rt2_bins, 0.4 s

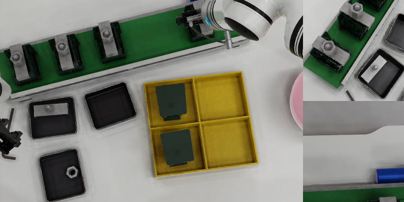R 518 -141 80, 38 1 -92, 4 -100 0, 60. L 372 238 118, 14 -20 -97, -82 -57 0, 25. Camera 166 35 950, 23 -5 -97, -22 -97 0

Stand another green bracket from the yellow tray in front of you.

0 126 128 132 128 128 128 0 128 128 128 128 128 128 154
